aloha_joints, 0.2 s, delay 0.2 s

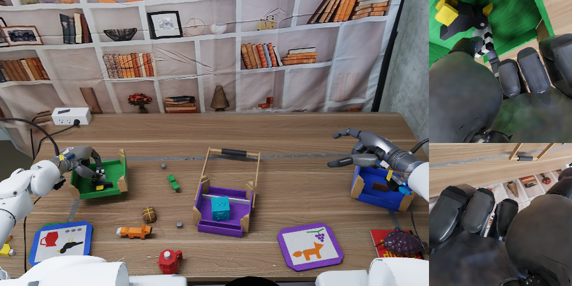R joints -102 -66 35 -123 18 -4 9, 494 -298 272, 26 64 -72, -92 38 1, 95, tips -75 -110 230, -76 -227 227, -28 -136 138, -7 -141 132, 7 -152 120. L joints 31 63 37 -70 17 -16 -7, 629 405 87, 10 -23 -97, 96 27 4, 6, tips -57 159 216, -59 175 217, -32 148 125, -15 158 120, 5 162 111. Camera -182 47 963, 73 -2 -68, -4 -100 -1
[0.538, 1.100, 0.652, -1.225, 0.305, -0.283, -0.114, 0.06, -0.057, 0.159, 0.216, -0.059, 0.175, 0.217, -0.032, 0.148, 0.125, -0.015, 0.158, 0.120, 0.005, 0.162, 0.111, -1.788, -1.149, 0.612, -2.143, 0.316, -0.077, 0.160, 1.00, -0.075, -0.110, 0.230, -0.076, -0.227, 0.227, -0.028, -0.136, 0.138, -0.007, -0.141, 0.132, 0.007, -0.152, 0.120]

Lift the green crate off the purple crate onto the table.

[0.528, 1.052, 0.675, -1.162, 0.338, -0.286, -0.068, 0.00, -0.057, 0.159, 0.216, -0.059, 0.174, 0.216, -0.032, 0.148, 0.125, -0.015, 0.158, 0.120, 0.005, 0.162, 0.111, -1.788, -1.149, 0.612, -2.143, 0.316, -0.077, 0.160, 1.00, -0.075, -0.110, 0.230, -0.076, -0.227, 0.227, -0.028, -0.136, 0.138, -0.007, -0.141, 0.132, 0.007, -0.152, 0.120]
